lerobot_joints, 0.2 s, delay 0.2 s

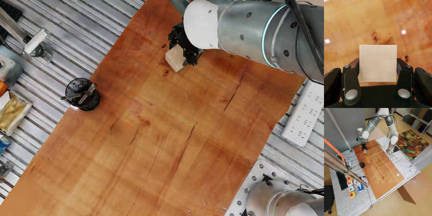R joints -42 -33 20 107 12 46 -107, 501 -240 55, 11 32 -94, 95 -31 0, 59. Camera 350 87 1069, 10 -15 -98, -84 -55 0
{"j1.pos": -42.2, "j2.pos": -33.4, "j3.pos": 19.9, "j4.pos": 106.9, "j5.pos": 12.4, "j6.pos": 46.2, "j7.pos": -106.5, "grip.pos": 64}

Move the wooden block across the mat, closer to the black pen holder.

{"j1.pos": -41.9, "j2.pos": -34.4, "j3.pos": 19.7, "j4.pos": 106.6, "j5.pos": 12.2, "j6.pos": 46.4, "j7.pos": -106.6, "grip.pos": 82}
